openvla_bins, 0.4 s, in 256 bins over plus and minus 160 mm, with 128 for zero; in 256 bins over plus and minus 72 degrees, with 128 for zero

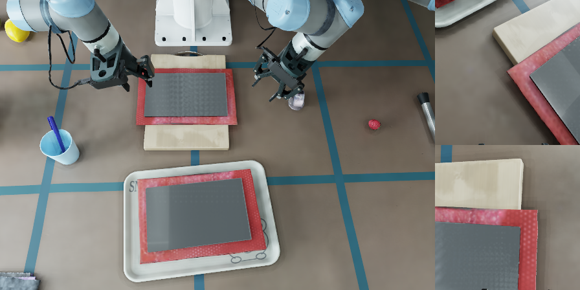R -221 -167 863, 22 39 90, -97 14 18, 66. L 130 -153 868, -44 43 79, -75 -65 -7, 61. Camera 799, 5 -41 -91

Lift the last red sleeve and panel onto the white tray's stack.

128 128 128 128 128 128 190 100 122 131 143 107 114 175
